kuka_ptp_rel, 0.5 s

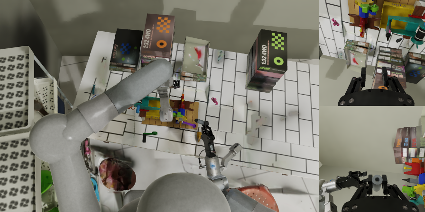R joints -4 45 -51 -109 137 -32 49, 414 -148 199, 91 20 36, 32 21 -92, 17. L joints -119 13 111 -72 -8 -34 -65, 528 6 316, 31 -18 -93, 1 98 -18, 31. Camera 68 54 1236, 38 -1 -93, 2 -100 2

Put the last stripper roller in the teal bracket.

R: PTP_REL {A1 -5.69, A2 -11.48, A3 7.65, A4 -1.76, A5 -1.45, A6 2.07, A7 -3.89}
R: GRIP(3.6)
L: PTP_REL {A1 -2.22, A2 5.26, A3 0.84, A4 -11.86, A5 -9.29, A6 17.36, A7 6.22}
L: GRIP(36.1)
